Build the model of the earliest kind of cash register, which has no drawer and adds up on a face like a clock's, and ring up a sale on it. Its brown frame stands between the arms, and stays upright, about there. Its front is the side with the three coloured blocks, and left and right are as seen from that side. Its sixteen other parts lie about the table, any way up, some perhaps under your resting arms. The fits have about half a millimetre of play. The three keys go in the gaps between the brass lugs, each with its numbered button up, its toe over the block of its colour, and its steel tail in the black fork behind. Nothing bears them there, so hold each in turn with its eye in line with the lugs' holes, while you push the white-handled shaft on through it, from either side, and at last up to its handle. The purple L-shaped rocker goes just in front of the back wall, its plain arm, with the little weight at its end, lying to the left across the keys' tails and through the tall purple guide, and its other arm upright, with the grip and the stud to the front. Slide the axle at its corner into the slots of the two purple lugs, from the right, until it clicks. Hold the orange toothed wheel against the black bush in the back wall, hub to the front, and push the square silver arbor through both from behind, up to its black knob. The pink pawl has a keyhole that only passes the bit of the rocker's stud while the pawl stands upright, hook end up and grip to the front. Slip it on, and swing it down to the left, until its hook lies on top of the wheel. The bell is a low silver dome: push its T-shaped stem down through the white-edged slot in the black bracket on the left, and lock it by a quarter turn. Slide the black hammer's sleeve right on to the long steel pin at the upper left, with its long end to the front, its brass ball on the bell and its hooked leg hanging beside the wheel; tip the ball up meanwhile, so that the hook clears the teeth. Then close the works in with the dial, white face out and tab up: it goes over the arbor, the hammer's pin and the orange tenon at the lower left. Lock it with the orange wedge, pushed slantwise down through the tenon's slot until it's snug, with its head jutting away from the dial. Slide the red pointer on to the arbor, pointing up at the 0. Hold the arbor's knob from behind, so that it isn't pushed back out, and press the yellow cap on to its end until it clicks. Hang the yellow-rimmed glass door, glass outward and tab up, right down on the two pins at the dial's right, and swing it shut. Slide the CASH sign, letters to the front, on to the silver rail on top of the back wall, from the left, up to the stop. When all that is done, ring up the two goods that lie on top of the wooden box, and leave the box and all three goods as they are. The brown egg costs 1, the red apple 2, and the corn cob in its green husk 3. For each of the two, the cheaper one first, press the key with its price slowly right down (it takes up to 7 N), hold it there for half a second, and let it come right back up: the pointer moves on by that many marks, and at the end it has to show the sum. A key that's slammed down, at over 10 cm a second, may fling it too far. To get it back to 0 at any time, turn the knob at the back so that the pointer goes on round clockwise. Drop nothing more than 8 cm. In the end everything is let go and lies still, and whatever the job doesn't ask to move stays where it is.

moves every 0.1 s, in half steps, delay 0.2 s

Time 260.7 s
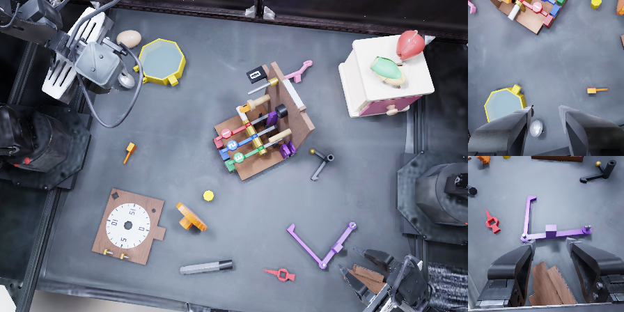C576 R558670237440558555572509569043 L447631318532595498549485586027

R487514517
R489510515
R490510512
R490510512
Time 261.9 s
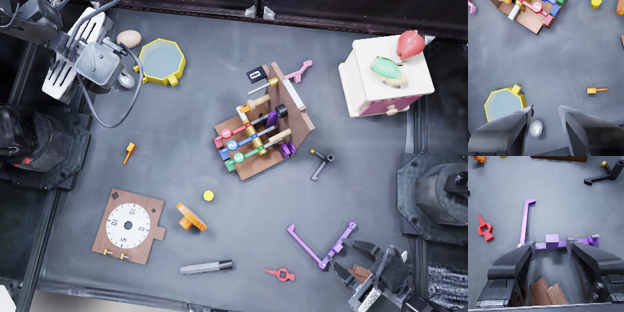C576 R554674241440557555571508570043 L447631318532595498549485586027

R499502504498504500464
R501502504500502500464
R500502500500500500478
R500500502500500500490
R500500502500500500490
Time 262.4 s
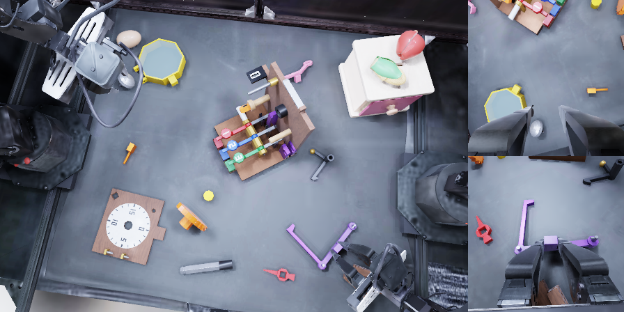C576 R554674241440557556572508569018 L447631318532595498549485586027

R500500502500500500490
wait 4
R500488500
R500474500
R497458503506500499490
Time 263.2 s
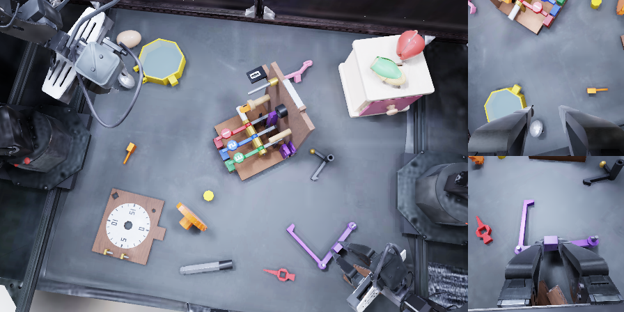C576 R554674242440557556572508569018 L447631318532595498549485586027

R493448506510500498490
R482454512521500493490
R474464514528502490490
R470472515533502485490
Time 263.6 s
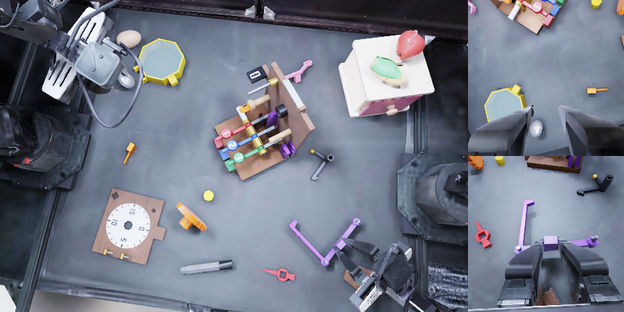C576 R554669244442556559572501569018 L447631318532595498549485586027

R471478517535504482490
R471480517535504480490
R473480516535504480490
R475480516534504478490
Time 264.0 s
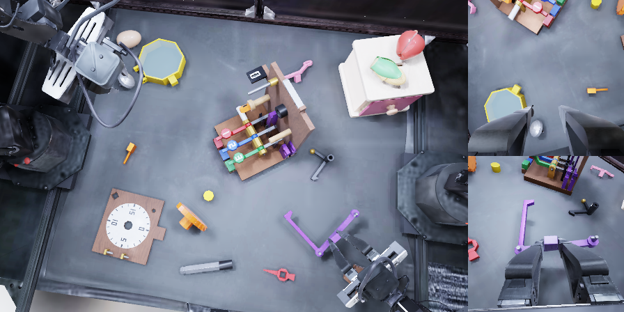C576 R550665248449548571571478567018 L447631318532595498549485586027

R475480516532506479490
R477482515532508477490
R477482515530508477490
R479482515529508475490
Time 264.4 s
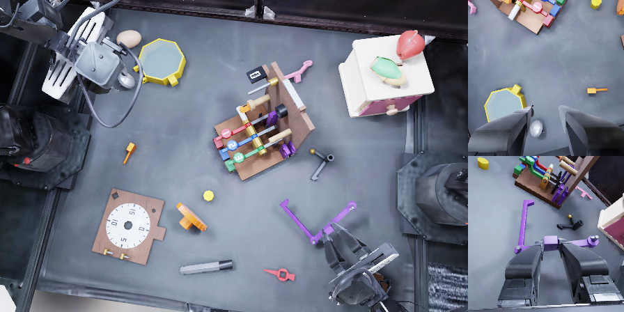C576 R547663253458538582567452557018 L447631318532595498549485586027

R479480515527510474490
R481480514527510474490
R481482516525512472490
R483482514525512472490
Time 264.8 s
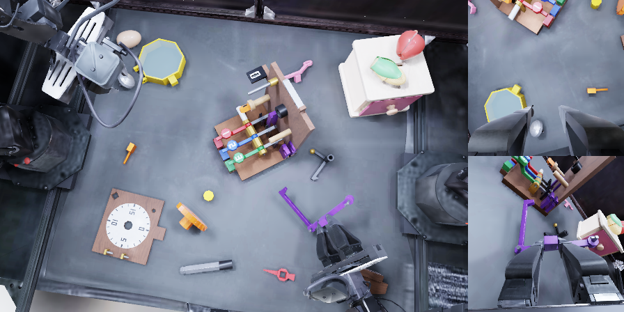C576 R545661258468528591557430542018 L447631318532595498549485586027

R485482514523514473490
R485482514523514473490
R486484513520516471490
R486484511518516471490
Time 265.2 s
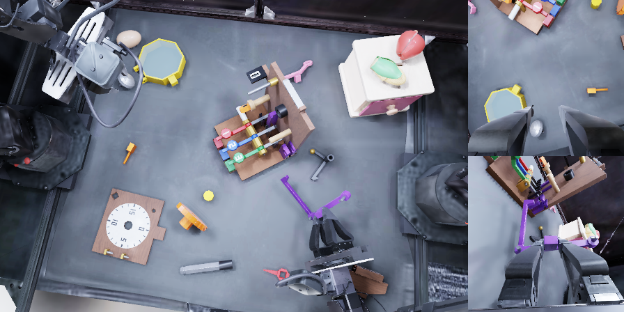C576 R544660262480518596543413525018 L447631318532595498549485586027

R488484511516516472490
R489486506511510483490
R489488504509510486490
R490488502509510484490
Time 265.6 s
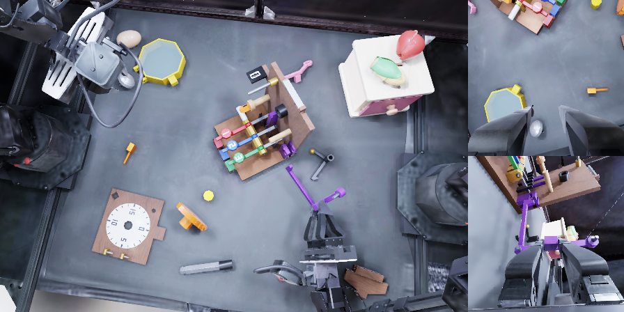C576 R543658265492509599525404510018 L447631318532595498549485586027

R490486502509510484490
R489486504510512481490
R489486506510514479490
R491488504509514484490
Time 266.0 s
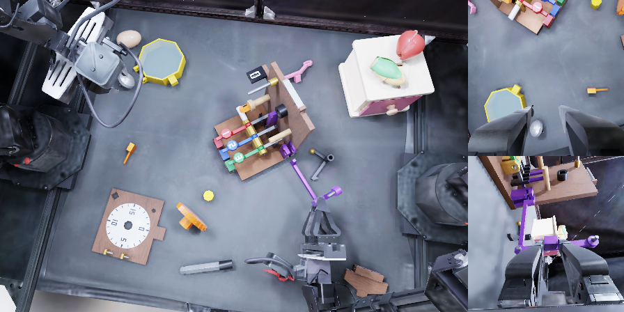C576 R543657267499503600512401503018 L447631318532595498549485586027

R490488500505508493490
R490492494
R492492491
R494492491
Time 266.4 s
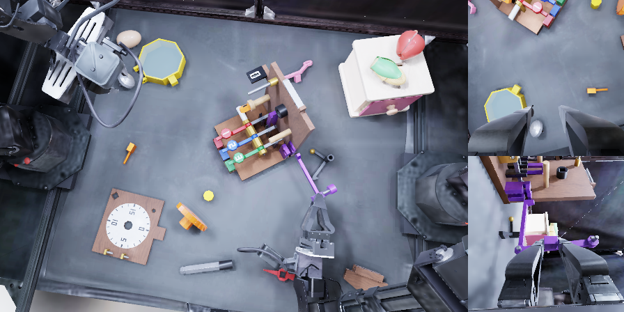C576 R542657269507497600500400497018 L447631318532595498549485586027

R492492491499498506490
R492492491499498506490
R492492493
R495494495
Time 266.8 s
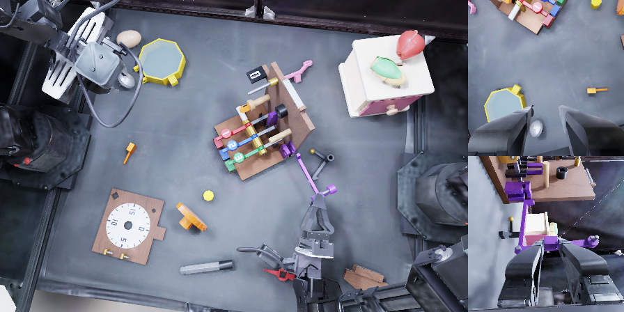C576 R542657269507497600500400497018 L447631318532595498549485586027

R497496497
R500496498
R499498496
R500498498
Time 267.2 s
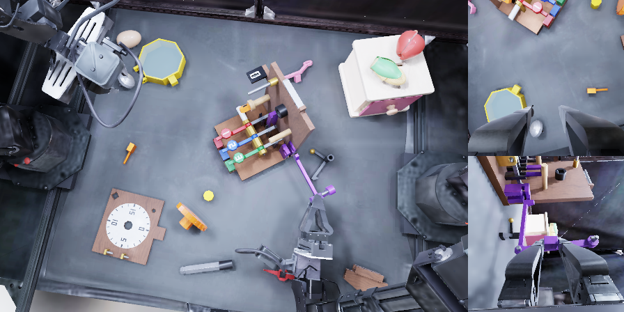C576 R541656268507497600502400497018 L447631318532595498549485586027

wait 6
R498500502
R495498505
R493498508
R494500510
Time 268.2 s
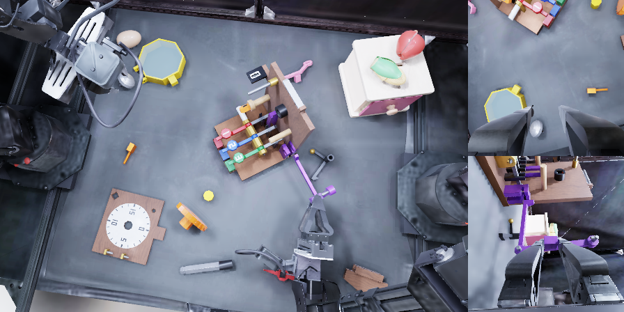C576 R541656268506497600503400497018 L447631318532595498549485586027

R495500513
R495500515
R495502515
R498500517
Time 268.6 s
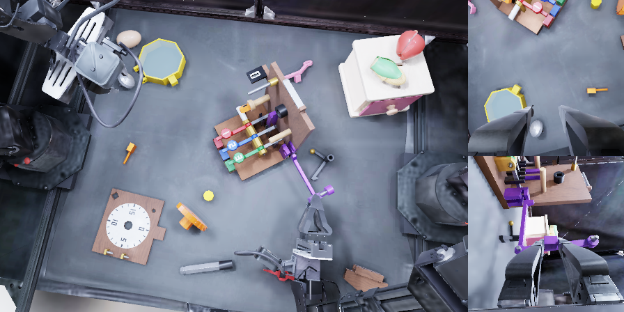C576 R540656268505497600503400497018 L447631318532595498549485586027

R498500517
R499500516
R499502515
R499502515
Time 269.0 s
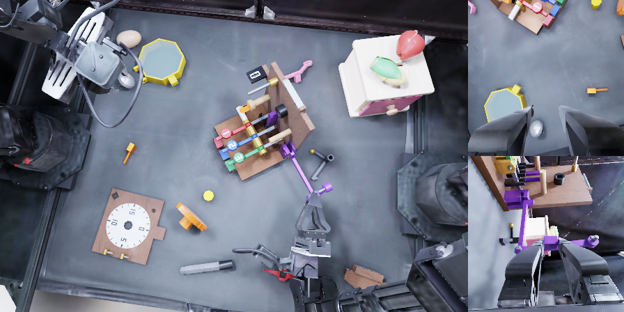C576 R539656269505498600504400498018 L447631318532595498549485586027

R501502514
R501502514
R501500514
R501500512
R501500512
R501502512
R501502512
R501502512
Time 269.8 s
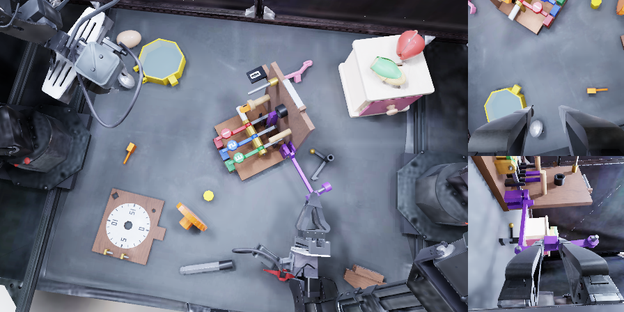C576 R540655270505498600503400498018 L447631318532595498549485586027

R500502510
R500500510
R501502512
R501502512
R501502512
R504502507
R507502503
R509502502
R510500498502502500490
R510502498
R510500498
R507502496
R508500498
R506502501
R504500501
R501500504
R501502506
R501500504
R500502502
hold
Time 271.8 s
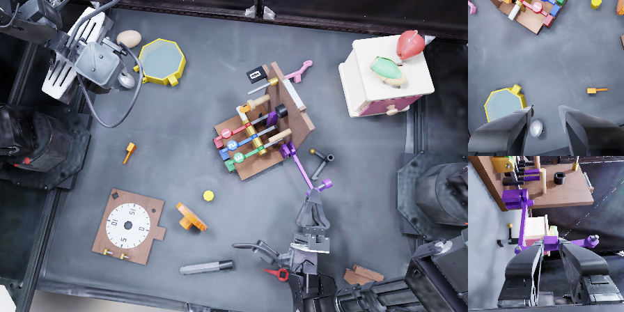C576 R540655271506497600503400497018 L447631318532595498549485586027

hold
R503502495
R503502495
R503502493
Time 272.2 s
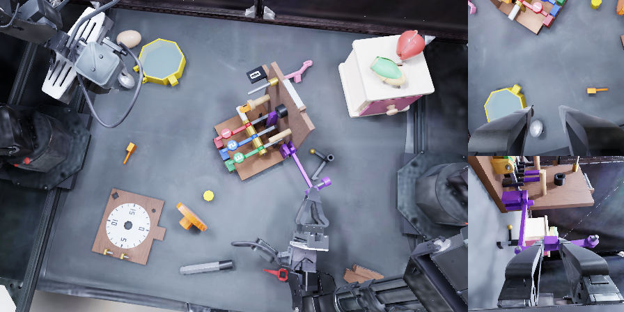C576 R539655272506497600503400497018 L447631318532595498549485586027

R503502497
R503500495
R501502496
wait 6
R494500511
R488500521
R484500532
R482500539
R482500539
